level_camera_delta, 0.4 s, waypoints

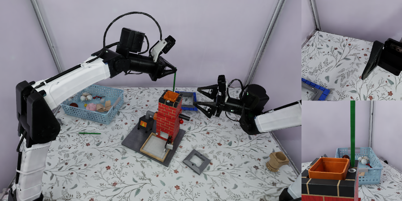R 186 434 540, -94 -7 34, 35 -2 94, 91. L 79 332 574, 90 35 26, 28 0 -96, 5. Camera 678, 0 64 77, 100 1 0

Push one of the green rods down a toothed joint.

R500500500500500500501 L501514500502500499495
